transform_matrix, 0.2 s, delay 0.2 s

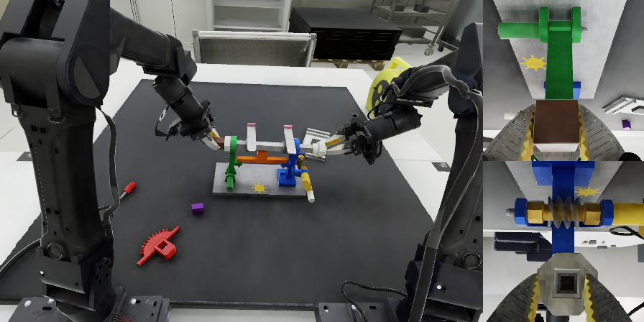R 364 -191 131, 0 86 -50, -100 -1 -3, 24. L 361 99 133, -2 -57 -82, 100 -1 -2, 22. Camera -155 38 522, 76 -1 -65, 2 -100 4
right matrix: 0.028 -1.000 0.002 0.364 -0.502 -0.012 0.865 -0.191 -0.865 -0.025 -0.502 0.131; gripper: 0.024
left matrix: -0.004 1.000 -0.016 0.361 0.822 -0.006 -0.569 0.099 -0.569 -0.015 -0.822 0.133; gripper: 0.022

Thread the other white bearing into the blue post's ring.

right matrix: 0.022 -1.000 -0.001 0.363 -0.508 -0.012 0.861 -0.191 -0.861 -0.018 -0.508 0.129
left matrix: -0.007 1.000 -0.010 0.360 0.818 0.000 -0.575 0.102 -0.575 -0.012 -0.818 0.134; gripper: 0.000
